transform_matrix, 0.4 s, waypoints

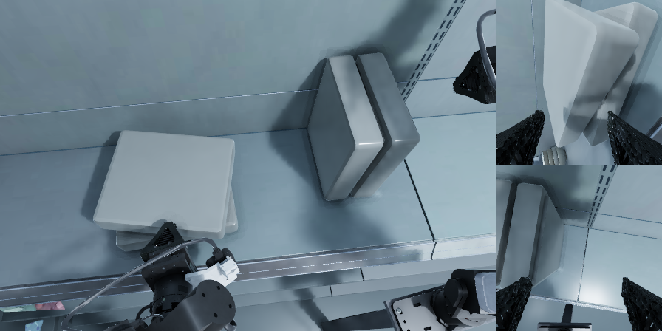R 280 -358 313, 48 1 -88, 0 -100 -1, 94. L 215 147 120, 89 -5 -44, -45 -9 -89, 66. Camera 43 60 677, 45 -11 -89, -24 -97 0
right matrix: 0.875 0.005 0.484 0.280 0.002 -1.000 0.007 -0.358 0.484 -0.005 -0.875 0.313; gripper: 0.094
left matrix: -0.010 -0.447 0.894 0.215 -0.995 -0.087 -0.054 0.147 0.102 -0.890 -0.444 0.120; gripper: 0.066

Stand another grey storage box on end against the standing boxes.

right matrix: 0.875 0.005 0.484 0.279 0.002 -1.000 0.007 -0.358 0.484 -0.005 -0.875 0.313
left matrix: 0.000 -0.435 0.901 0.218 -1.000 0.010 0.005 0.168 -0.012 -0.901 -0.435 0.117
